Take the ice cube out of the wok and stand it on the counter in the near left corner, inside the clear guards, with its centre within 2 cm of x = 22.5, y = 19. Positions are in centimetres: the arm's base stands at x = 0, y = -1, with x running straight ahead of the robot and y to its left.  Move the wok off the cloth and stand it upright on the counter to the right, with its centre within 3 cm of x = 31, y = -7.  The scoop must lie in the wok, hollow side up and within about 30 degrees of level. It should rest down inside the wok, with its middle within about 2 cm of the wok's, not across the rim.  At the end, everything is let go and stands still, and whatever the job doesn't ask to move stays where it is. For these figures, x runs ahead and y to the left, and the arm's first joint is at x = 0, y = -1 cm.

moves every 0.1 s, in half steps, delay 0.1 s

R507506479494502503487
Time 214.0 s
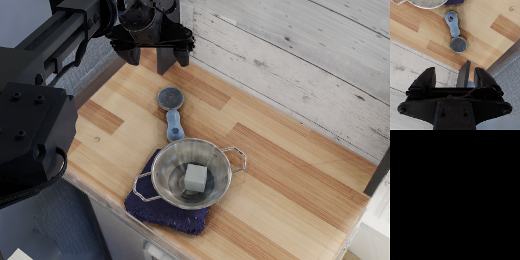C557 R490627360518595527402514515052

R515512463493502505487
R522518444487504510493
R526518435488506512500
R526514445489506510500
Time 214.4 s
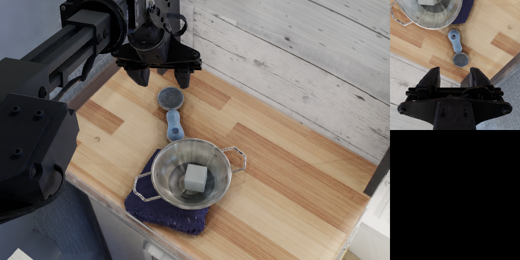C557 R492630351513597520402510516040

R526514445489506508500
R525516441487506508500
R524516444487506508500
R522514456491504507500
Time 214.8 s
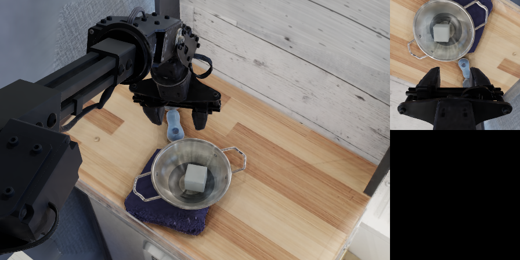C557 R496633339507599510402505519040

R517516463493504507500
R513516470495504505500
R512514476495502505500
R508508487
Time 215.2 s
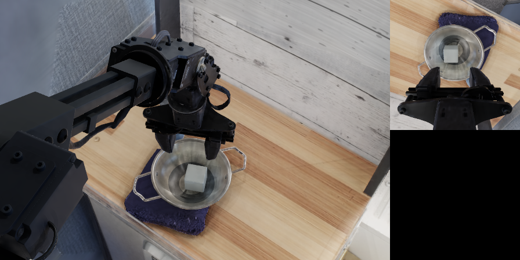C557 R499636332503600504402502521040

R505510493
R501514496498500502500
R503518495496502503500
R504518497
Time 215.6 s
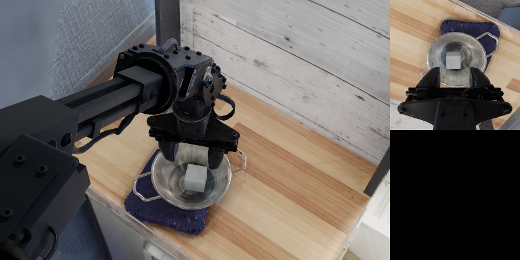C557 R499637330501600502403501522040

R504518497498500502500
R503520495
R504514499
R502510502
